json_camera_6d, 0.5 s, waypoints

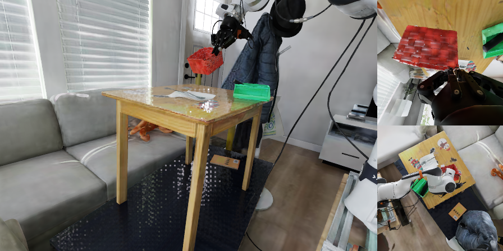R 123 -338 921, -46 89 -1, 70 36 -62, 11. Camera 146, 7 -95 -32
{"arm": {"position": [0.123, -0.338, 0.921], "rotation": [0.543, 0.290, 0.788, 0.703, 0.357, -0.615], "gripper": 0.011}}

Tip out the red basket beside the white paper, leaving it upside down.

{"arm": {"position": [0.087, -0.327, 0.859], "rotation": [0.655, 0.113, 0.747, 0.670, 0.370, -0.644], "gripper": 0.000}}
